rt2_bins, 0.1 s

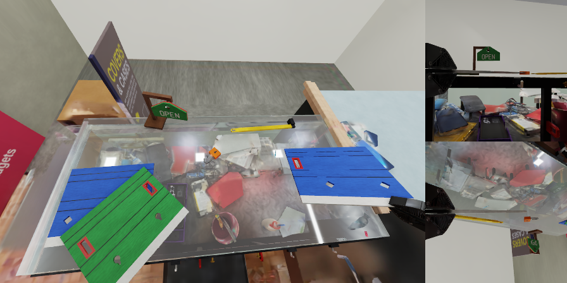R 180 -429 309, 72 57 -40, 36 19 91, 5. L 57 214 180, 97 -24 0, 0 0 -100, 5. Camera 164 26 656, 50 -10 -86, -8 -99 7

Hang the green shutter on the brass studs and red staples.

0 128 128 128 128 128 128 255 124 130 140 128 131 127 255
